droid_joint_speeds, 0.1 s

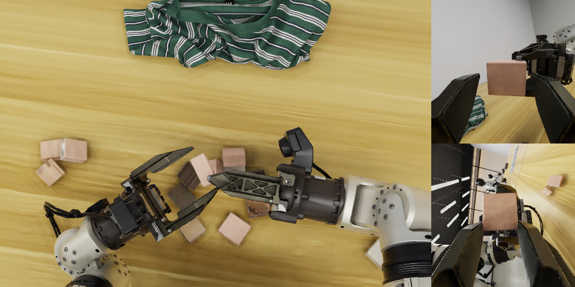R joints -28 -21 16 31 58 65 60, 257 3 167, 3 100 0, 25 -1 -97, 30. L joints -14 -3 6 69 -42 -78 -92, 262 29 166, 53 -73 43, -73 -65 -20, 50. Camera 93 -19 774, 32 5 -95, 16 -99 0

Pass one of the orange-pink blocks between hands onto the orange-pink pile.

[0.00, 0.00, 0.00, 0.00, 0.00, -0.03, 0.00, 1.00, -0.01, -0.02, -0.01, 0.03, 0.01, -0.07, 0.02, 0.88]
